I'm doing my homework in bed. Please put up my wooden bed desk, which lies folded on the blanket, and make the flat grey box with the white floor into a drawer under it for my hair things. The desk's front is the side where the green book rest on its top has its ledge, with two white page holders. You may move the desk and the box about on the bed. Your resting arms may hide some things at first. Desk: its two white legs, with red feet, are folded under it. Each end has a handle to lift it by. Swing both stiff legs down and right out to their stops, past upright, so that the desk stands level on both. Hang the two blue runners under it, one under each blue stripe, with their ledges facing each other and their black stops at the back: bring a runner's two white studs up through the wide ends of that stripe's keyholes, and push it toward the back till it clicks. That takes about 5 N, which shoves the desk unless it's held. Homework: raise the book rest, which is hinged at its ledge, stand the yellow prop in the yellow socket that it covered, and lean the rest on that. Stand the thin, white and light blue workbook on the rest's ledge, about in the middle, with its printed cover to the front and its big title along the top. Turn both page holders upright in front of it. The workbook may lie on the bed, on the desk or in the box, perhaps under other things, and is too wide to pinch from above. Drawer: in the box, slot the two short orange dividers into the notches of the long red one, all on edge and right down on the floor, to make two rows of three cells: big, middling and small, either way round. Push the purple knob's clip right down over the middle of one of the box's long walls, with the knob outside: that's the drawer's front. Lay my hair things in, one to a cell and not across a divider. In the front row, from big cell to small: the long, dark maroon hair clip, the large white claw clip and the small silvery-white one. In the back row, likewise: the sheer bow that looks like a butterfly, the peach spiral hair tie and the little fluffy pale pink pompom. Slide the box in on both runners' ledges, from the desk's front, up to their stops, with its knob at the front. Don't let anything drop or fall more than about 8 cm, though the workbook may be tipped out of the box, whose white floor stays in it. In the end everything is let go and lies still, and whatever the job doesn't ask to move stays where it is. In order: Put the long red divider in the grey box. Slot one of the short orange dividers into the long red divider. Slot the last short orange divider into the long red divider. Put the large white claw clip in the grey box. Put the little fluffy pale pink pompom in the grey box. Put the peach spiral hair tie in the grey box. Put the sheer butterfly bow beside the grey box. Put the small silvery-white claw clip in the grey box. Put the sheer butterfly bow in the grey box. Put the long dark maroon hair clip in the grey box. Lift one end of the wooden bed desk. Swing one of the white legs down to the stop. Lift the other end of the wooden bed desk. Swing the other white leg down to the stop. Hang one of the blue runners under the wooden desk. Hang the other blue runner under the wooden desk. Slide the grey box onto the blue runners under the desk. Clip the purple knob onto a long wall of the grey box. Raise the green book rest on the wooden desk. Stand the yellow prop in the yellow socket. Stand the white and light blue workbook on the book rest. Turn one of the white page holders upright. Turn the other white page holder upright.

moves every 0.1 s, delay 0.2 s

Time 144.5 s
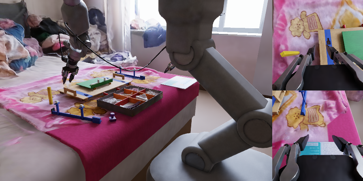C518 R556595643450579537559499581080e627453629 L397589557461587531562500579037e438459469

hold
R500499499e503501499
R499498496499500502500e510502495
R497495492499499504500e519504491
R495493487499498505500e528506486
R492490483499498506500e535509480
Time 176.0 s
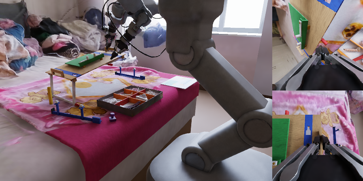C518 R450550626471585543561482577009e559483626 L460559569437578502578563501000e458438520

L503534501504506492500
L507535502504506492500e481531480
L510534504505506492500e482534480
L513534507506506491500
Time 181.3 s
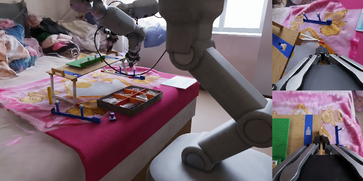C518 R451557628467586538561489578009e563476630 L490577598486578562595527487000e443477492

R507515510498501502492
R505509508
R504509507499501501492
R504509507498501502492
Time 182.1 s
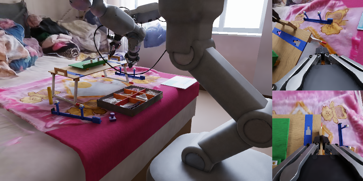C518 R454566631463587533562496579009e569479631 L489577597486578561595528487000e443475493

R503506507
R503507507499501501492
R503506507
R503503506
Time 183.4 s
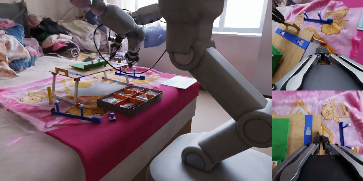C518 R455568632462587531562499579009e571479631 L489577597486578561595528487000e443473494

R501501502
hold
R501500501500500500528
R501500501500500501528
R500500500500500501522
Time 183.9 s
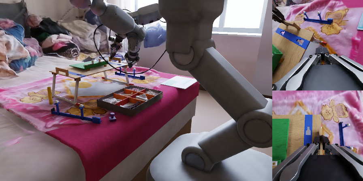C518 R455568633462587532562499578013e571479631 L489577597486578561595528487000e443473494

R497500493499499500507
R497500493
R498499497
hold
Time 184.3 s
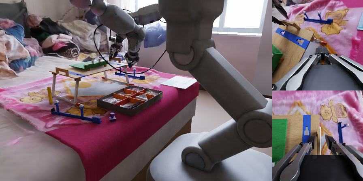C518 R456569633462587532562498578035e571478632 L489577597486578561595528487000e443473494

R502487497
R505476495
R504468495
R504468494
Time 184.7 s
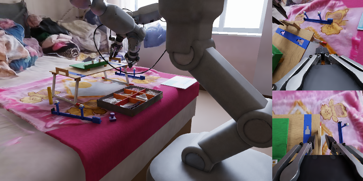C518 R457564632463587532563499578035e572477632 L489577597486578561595528487000e443473494

R502481496
R499493499
hold
hold
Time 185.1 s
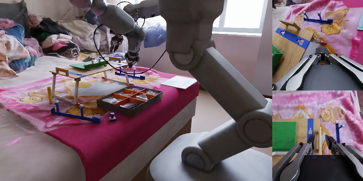C518 R458556631462587532562499578035e576474634 L489577597486578561595528487000e443473494

hold
R513498503503500503495 L497486503500496498536
R525497506505500507495 L494471505500492497536
R532499503505499507500 L493461510501490497528
R521501498503498504500 L496474507501494497509
R521506498502499504500 L494475509502494497500
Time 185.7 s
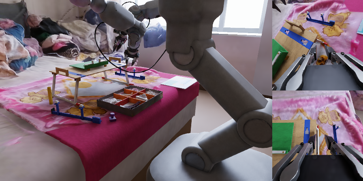C518 R466555635455581537563499578031e585474635 L488569598482579559597524496034e443471494

R527510503503499505500 L489472509501490496500
R536516504503499504500 L487465515502488496500
R534517502503500504500 L486469517501488496500
R533519502502500503500e534508494 L485473519501488495500
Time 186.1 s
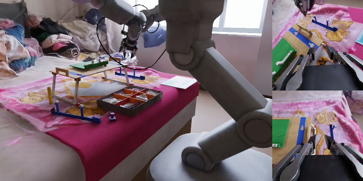C518 R476557637449576541562499579031e598475634 L484558602479579557598519510035e442468494

R532520502502499503500e533508493 L483475520502488496500
R531520504502500504500 L481480521502488496500
R531522503502500503500 L482485522502489495500
R531523503503500503500 L479486521501488496500
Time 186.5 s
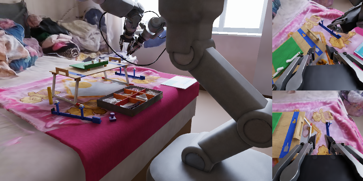C518 R488564639444571544562500579031e611476632 L479549608475581554596512526035e443467497

R530524503503500503500 L479490520501487496500
R530526502502499503500 L481494522502488496500
R530526504502500503500 L480498520501488495500
R530528506503501503500 L481502518500488495500
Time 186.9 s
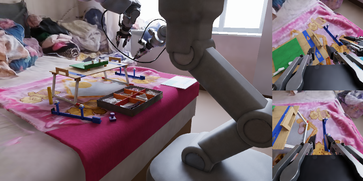C518 R499573641440565546561500579031e620477630 L471545617472581551590505542035e445467502

R527529505503500503500 L481504519501487496500
R527530505503500503500 L483507518501487495500e509518513
R525531505503500503500e506514494 L485512515501488495500e509520512
R521532503503500503500e503517494 L486514512500489495500
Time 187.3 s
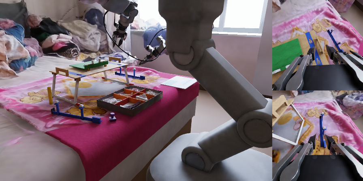C518 R510582643436559549561500579031e623479628 L464546624468583546582499557035e448470507

R516527503503500503500 L489513509500491496500
R512522502502500502500 L490509508501492497500
R508513502 L495507504500495498500
R503505500 L496509503500495498500
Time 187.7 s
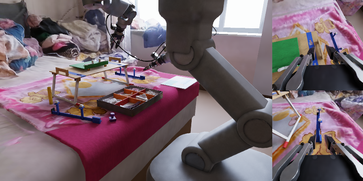C518 R516593645433554552561500579031e624484626 L460551628467584543573494568035e451475512

L496510504500494497500
L496511503500494497500
Re505504497 L496509503500495498500
Re505504496 L497509502500496499500
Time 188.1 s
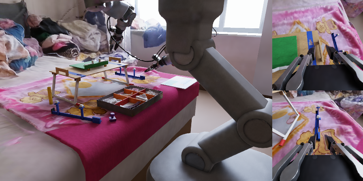C518 R517594645433554552561500579031e624485626 L459554630467585541568492573035e453477514

L497508502500496499500
L497508502500496498500
L496508502500496498500
L497505501
